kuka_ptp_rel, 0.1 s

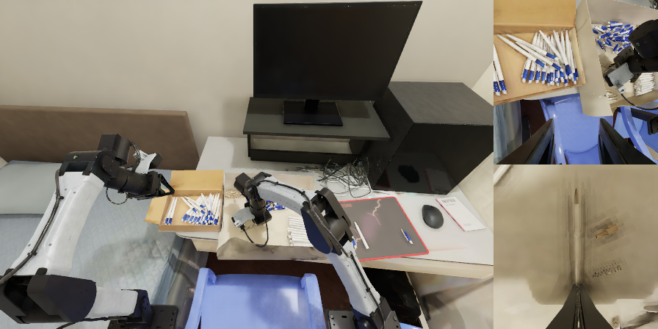R joints 44 134 110 -66 0 -76, 328 -21 13, 1 0 -100, 87 50 1, 2. L joints 3 80 91 -80 28 1, 285 266 269, 34 -45 -82, -15 -89 43, 39. Camera -105 -14 791, 70 4 -72, 3 -100 -3

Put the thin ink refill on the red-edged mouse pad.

R: PTP_REL {A1 -0.10, A2 -0.93, A3 -0.64, A4 0.35, A5 0.00, A6 0.41}
R: GRIP(0.0)
L: GRIP(39.7)
